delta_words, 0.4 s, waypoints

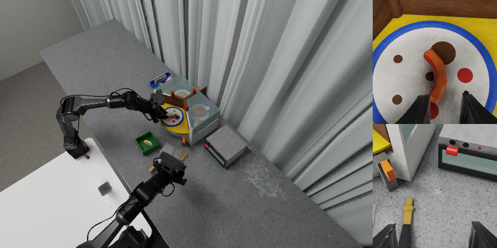R -33 858 347, 43 59 68, 84 1 -55, 49. L -110 919 641, 65 75 12, 22 -4 -98, 24. Camera 1065, 0 84 54, 100 0 0

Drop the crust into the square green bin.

R left 1 ccw 1 open 1 L right 2 up 16 away 7 tipaway 3 ccw 1 tipright 3 close 1
